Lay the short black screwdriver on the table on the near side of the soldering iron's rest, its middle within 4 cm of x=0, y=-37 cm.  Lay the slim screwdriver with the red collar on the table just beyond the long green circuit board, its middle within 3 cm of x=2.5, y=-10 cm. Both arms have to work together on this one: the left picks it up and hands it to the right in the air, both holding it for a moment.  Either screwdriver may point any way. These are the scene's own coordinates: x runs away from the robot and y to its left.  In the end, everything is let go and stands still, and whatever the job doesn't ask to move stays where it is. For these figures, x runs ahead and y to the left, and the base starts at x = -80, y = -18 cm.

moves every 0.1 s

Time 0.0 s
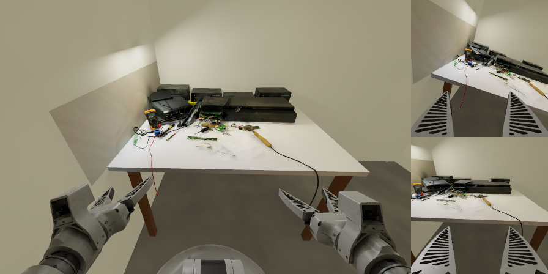C533 R578601337501537593600497500119e555560175 L447597340501532595595469509119e461561174 E500533

B505499499 E504502
B510498502
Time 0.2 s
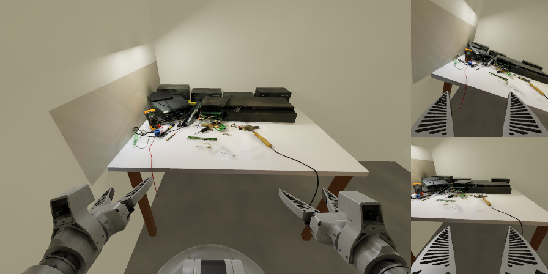C533 R578601337501537593600497500119e555560175 L447597340501532595595469509119e461561174 E500533

B515497503
B518496504
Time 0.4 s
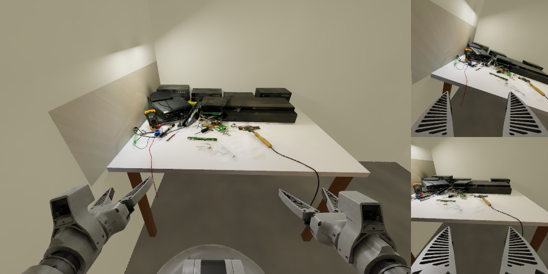C533 R578601337501537593600497500119e555560175 L447597340501532595595469509119e461561174 E500533

B520495504
B521495505
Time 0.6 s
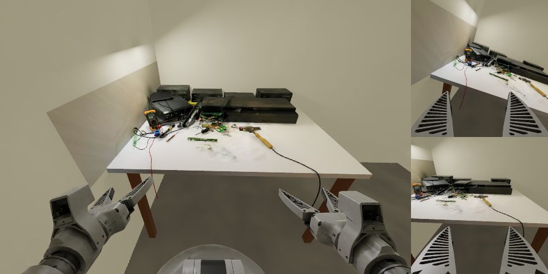C533 R578601337501537593600497500119e555560175 L447597340501532595595469509119e461561174 E500533

B521494505
B521494504
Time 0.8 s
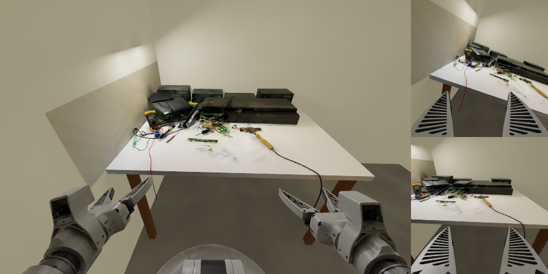C533 R578601337501537593600497500119e555560175 L447597340501532595595469509119e461561174 E500533

B522494505
B522494505
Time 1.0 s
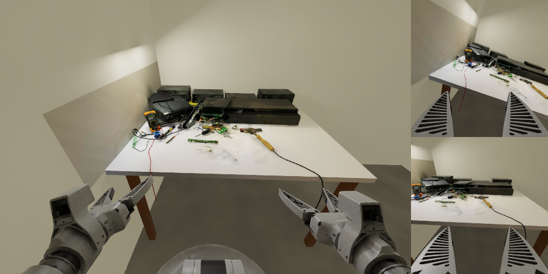C533 R578601337501537593600497500119e555560175 L447597340501532595595469509119e461561174 E500533

B522494505
B522494505
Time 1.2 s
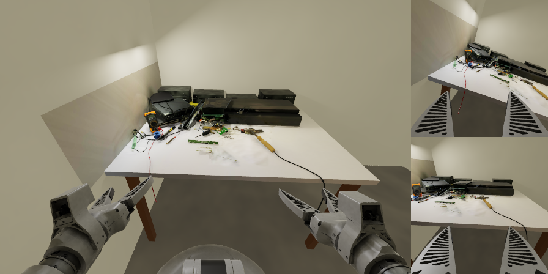C533 R578601337501537593600497500119e555560175 L447597340501532595595469509119e461561174 E500533

B521494504
B521494504
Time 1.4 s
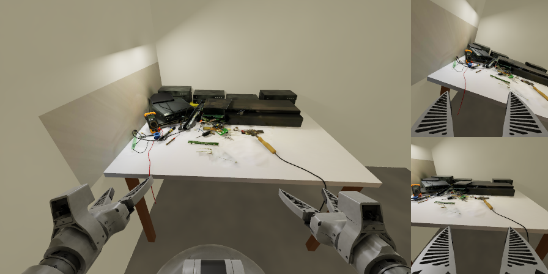C533 R578601337501537593600497500119e555560175 L447597340501532595595469509119e461561174 E500533

B521494505
B521494505
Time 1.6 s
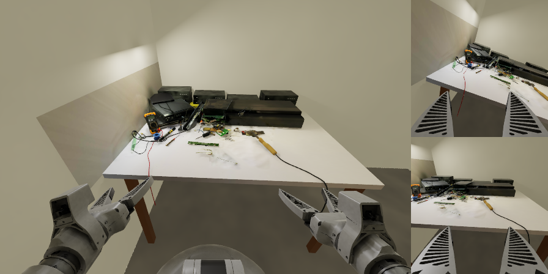C533 R578601337501537593600497500119e555560175 L447597340501532595595469509119e461561174 E500533

B521494505
B521494505
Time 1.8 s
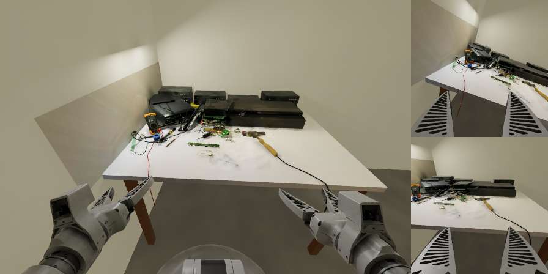C533 R578601337501537593600497500119e555560175 L447597340501532595595469509119e461561174 E500533

B521494505
B521494504
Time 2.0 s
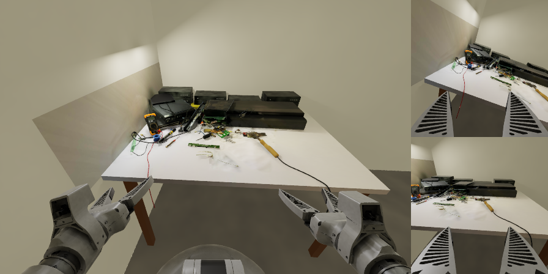C533 R578601337501537593600497500119e555560175 L447597340501532595595469509119e461561174 E500533

B522494504
B522494505
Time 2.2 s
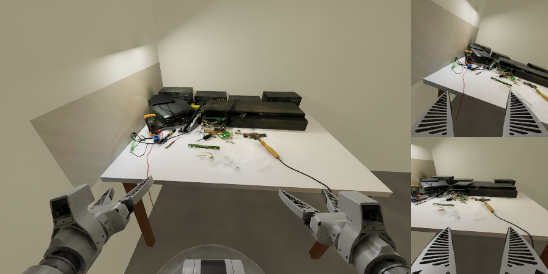C533 R578601337501537593600497500119e555560175 L447597340501532595595469509119e461561174 E500533

B522494505
B522494505
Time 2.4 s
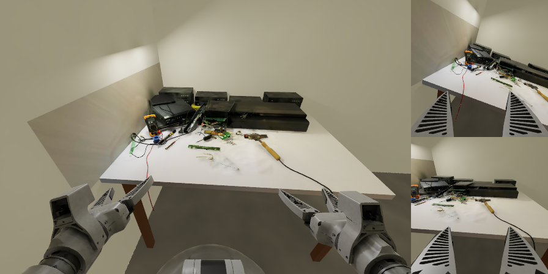C533 R578601337501537593600497500119e555560175 L447597340501532595595469509119e461561174 E500533

B521494505
B521494505
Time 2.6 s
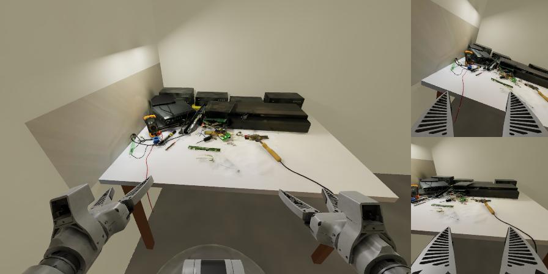C533 R578601337501537593600497500119e555560175 L447597340501532595595469509119e461561174 E500533

B521494505
B521494505
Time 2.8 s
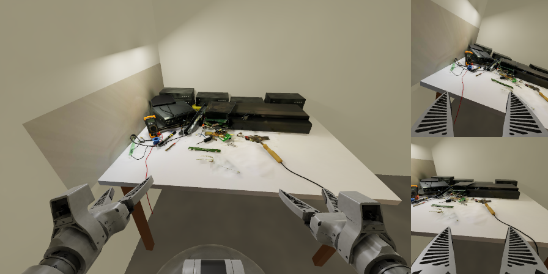C533 R578601337501537593600497500119e555560175 L447597340501532595595469509119e461561174 E500533

B521494504
B521494504
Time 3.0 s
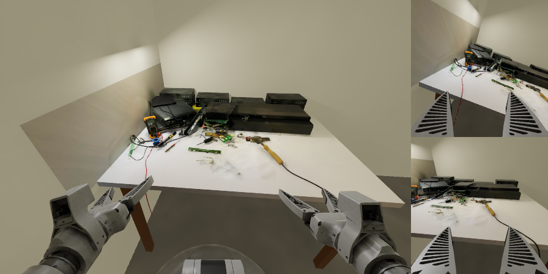C533 R578601337501537593600497500119e555560175 L447597340501532595595469509119e461561174 E500533

B521494505
B522494505
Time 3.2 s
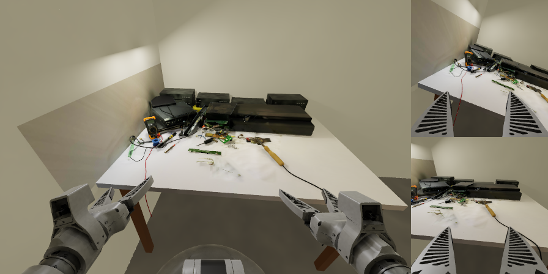C533 R578601337501537593600497500119e555560175 L447597340501532595595469509119e461561174 E500533

B522494505
B522494505
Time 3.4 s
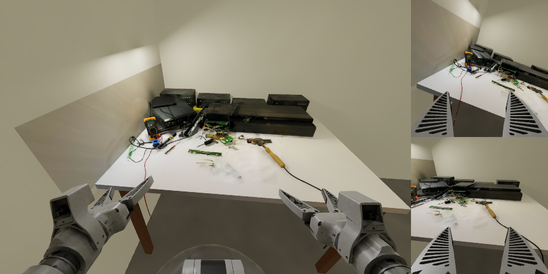C533 R578601337501537593600497500119e555560175 L447597340501532595595469509119e461561174 E500533

B521494504
B521494504
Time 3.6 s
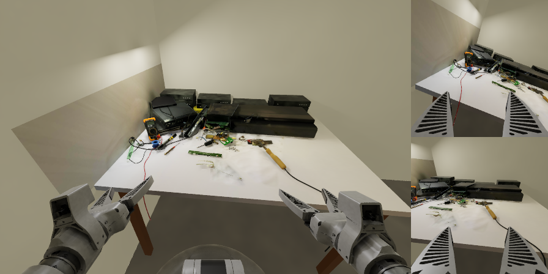C533 R578601337501537593600497500119e555560175 L447597340501532595595469509119e461561174 E500533

B521494505
B521494505
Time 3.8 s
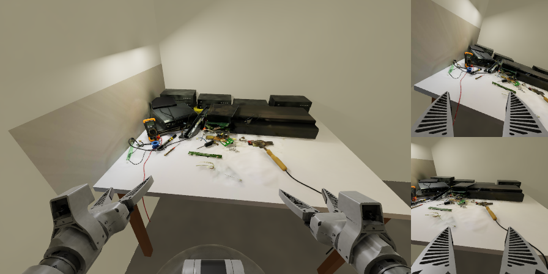C533 R578601337501537593600497500119e555560175 L447597340501532595595469509119e461561174 E500533

B521494505
B521494505
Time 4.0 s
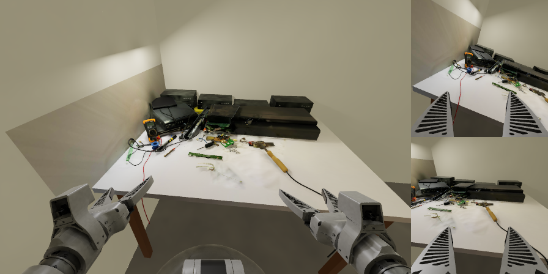C533 R578601337501537593600497500119e555560175 L447597340501532595595469509119e461561174 E500533

B521494504
B521494504
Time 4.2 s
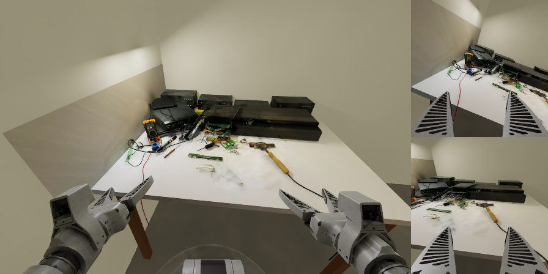C533 R578601337501537593600497500119e555560175 L447597340501532595595469509119e461561174 E500533

B522494505
B522494505
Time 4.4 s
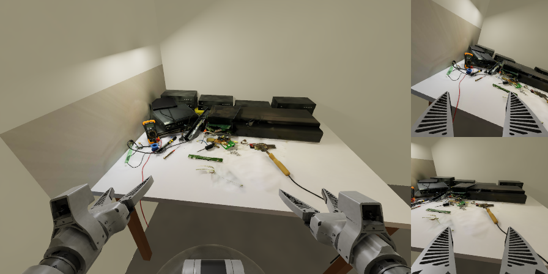C533 R578601337501537593600497500119e555560175 L447597340501532595595469509119e461561174 E500533

B522494505
B521494505
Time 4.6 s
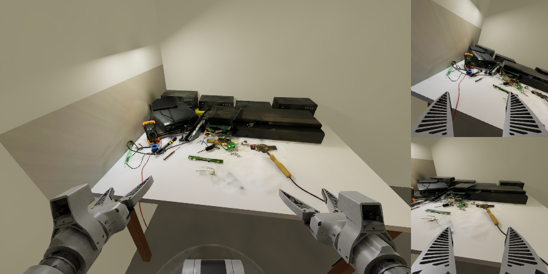C533 R578601337501537593600497500119e555560175 L447597340501532595595469509119e461561174 E500533

B521494505
B521494505
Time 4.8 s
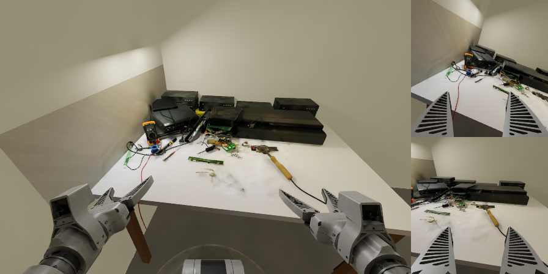C533 R578601337501537593600497500119e555560175 L447597340501532595595469509119e461561174 E500533

B521494504
B521494504
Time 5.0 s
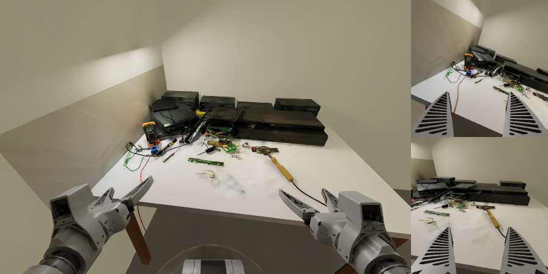C533 R578601337501537593600497500119e555560175 L447597340501532595595469509119e461561174 E500533

B521494505
B521494505
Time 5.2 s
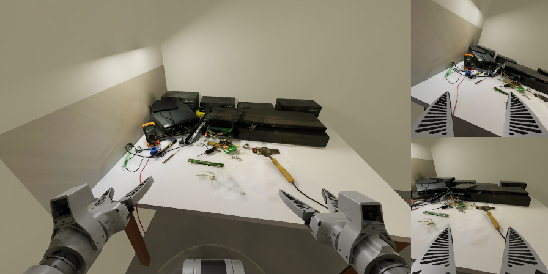C533 R578601337501537593600497500119e555560175 L447597340501532595595469509119e461561174 E500533

B521494505
B521494504
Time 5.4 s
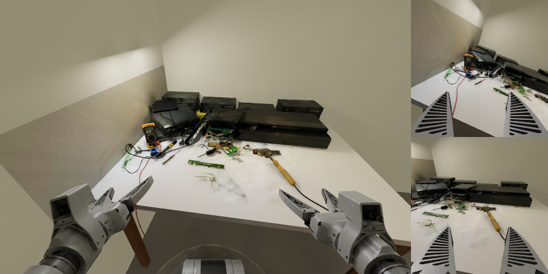C533 R578601337501537593600497500119e555560175 L447597340501532595595469509119e461561174 E500533

B521494504
B521494505
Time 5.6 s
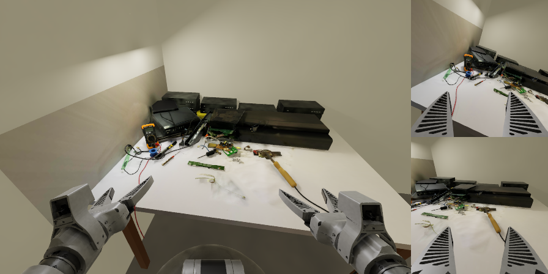C533 R578601337501537593600497500119e555560175 L447597340501532595595469509119e461561174 E500533

B521494505
B521494505
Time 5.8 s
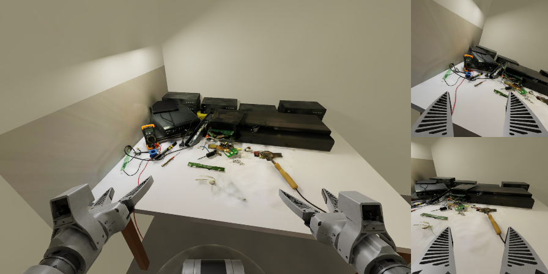C533 R578601337501537593600497500119e555560175 L447597340501532595595469509119e461561174 E500533

B522494505
B522494504
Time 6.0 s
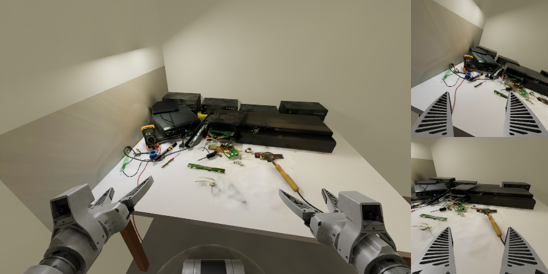C533 R578601337501537593600497500119e555560175 L447597340501532595595469509119e461561174 E500533

B522494504
B521494505
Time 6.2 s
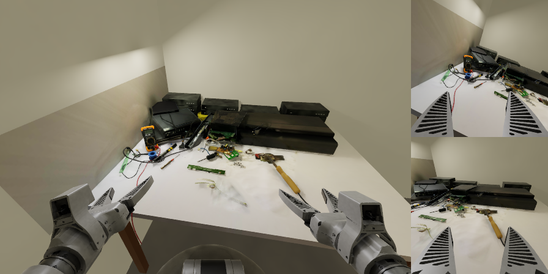C533 R578601337501537593600497500119e555560175 L447597340501532595595469509119e461561174 E500533

B521493505
B521493505
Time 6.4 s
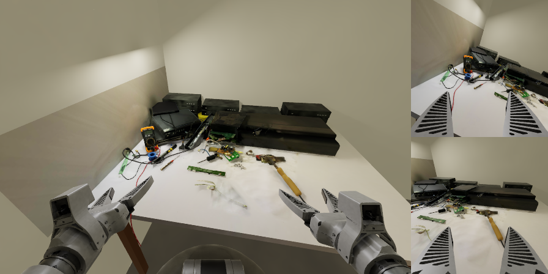C533 R578601337501537593600497500119e555560175 L447597340501532595595469509119e461561174 E500533

B521493505
B521494505
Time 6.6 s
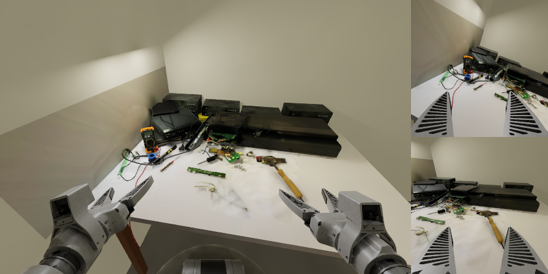C533 R578601337501537593600497500119e555560175 L447597340501532595595469509119e461561174 E500533

B521494504
B521494504
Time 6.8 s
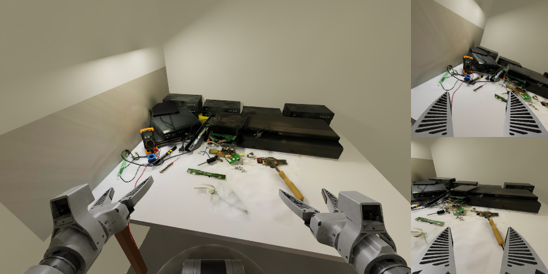C533 R578601337501537593600497500119e555560175 L447597340501532595595469509119e461561174 E500533

B521494505
B521494505
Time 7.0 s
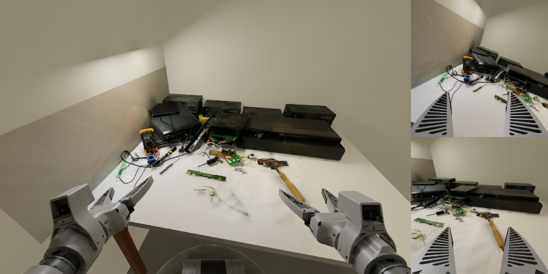C533 R578601337501537593600497500119e555560175 L447597340501532595595469509119e461561174 E500533

B521494505
B521494505
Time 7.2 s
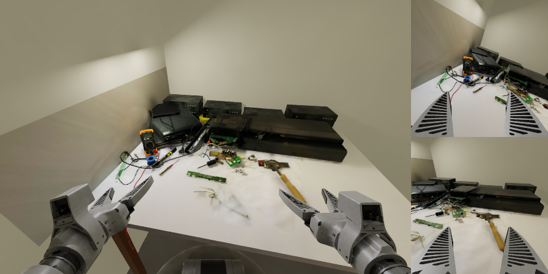C533 R578601337501537593600497500119e555560175 L447597340501532595595469509119e461561174 E500533

B521494504
B521494504
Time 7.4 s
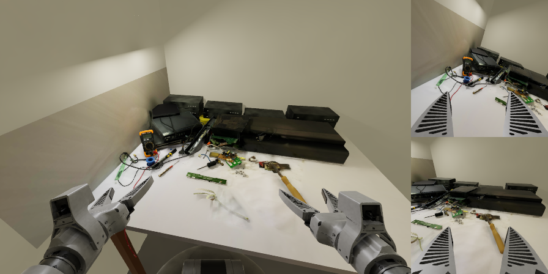C533 R578601337501537593600497500119e555560175 L447597340501532595595469509119e461561174 E500533

B521494504
B521494505
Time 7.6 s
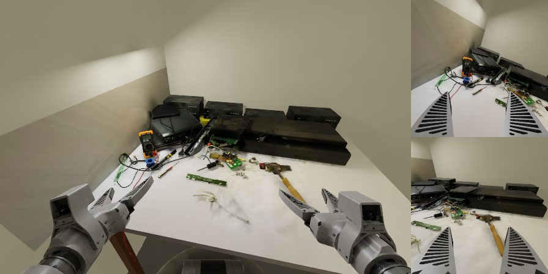C533 R578601337501537593600497500119e555560175 L447597340501532595595469509119e461561174 E500533

B521494505
B521494505
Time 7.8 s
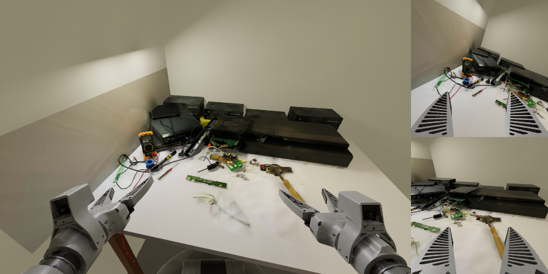C533 R578601337501537593600497500119e555560175 L447597340501532595595469509119e461561174 E500533

B521494505
B521494505
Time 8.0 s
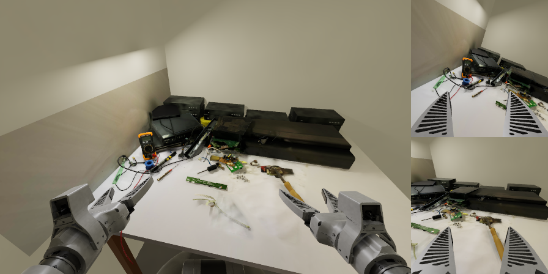C533 R578601337501537593600497500119e555560175 L447597340501532595595469509119e461561174 E500533

B521494505
B521494505
